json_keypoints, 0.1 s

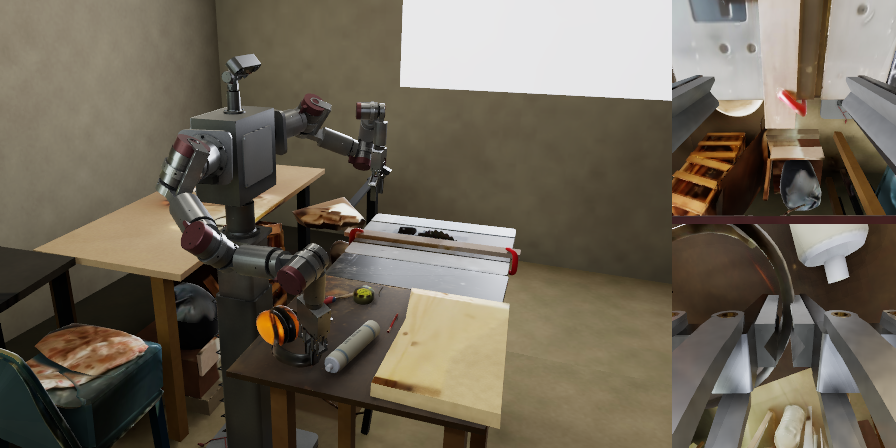R 429 -515 56, -16 30 -94, 85 -45 -29, 7. L 304 475 177, -4 2 -100, 0 -100 -2, 82. Camera 942 -1736 901, -32 88 -34, 94 34 0
{"right": {"points": [448.4, -551.9, 169.2, 417.7, -509.3, 60.4, 440.8, -521.5, 52.5]}, "left": {"points": [309.1, 472.8, 296.5, 304.1, 424.4, 175.5, 304.2, 526.4, 177.7]}}

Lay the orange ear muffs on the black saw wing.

{"right": {"points": [437.9, -507.6, 189.1, 414.3, -465.8, 78.6, 430.6, -476.0, 73.1]}, "left": {"points": [308.9, 472.7, 296.5, 304.0, 424.3, 175.5, 304.1, 526.3, 177.7]}}
